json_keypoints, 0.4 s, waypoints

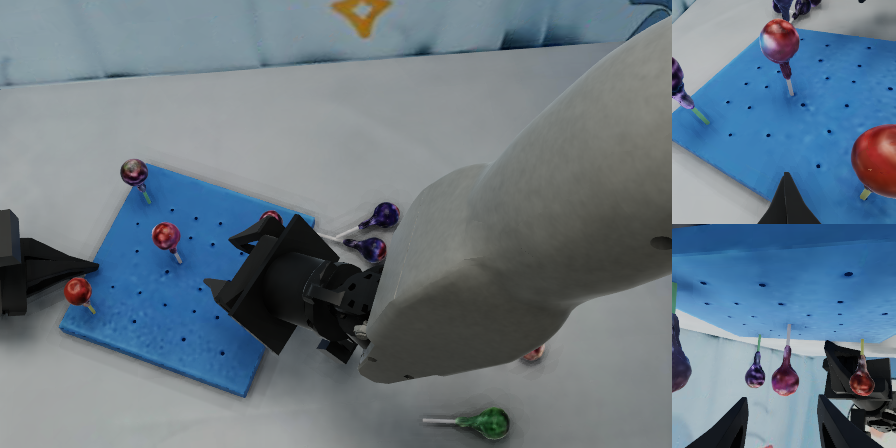R 470 146 86, 52 63 -58, -80 59 -8, 42. L 506 294 27, 14 -89 -43, -99 -9 -14, 0. Camera 159 73 770, 45 -4 -89, -9 -100 0
{"right": {"points": [407.5, 70.8, 155.9, 494.9, 127.7, 88.9, 444.9, 164.4, 83.7]}, "left": {"points": [489.2, 400.7, 78.7, 496.6, 292.7, 26.0, 516.3, 294.6, 28.8]}}

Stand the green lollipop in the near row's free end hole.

{"right": {"points": [354.8, -61.4, 172.2, 416.0, -6.5, 79.4, 359.3, 19.5, 78.4]}, "left": {"points": [489.3, 401.9, 77.6, 495.9, 294.7, 23.3, 515.6, 296.5, 25.8]}}
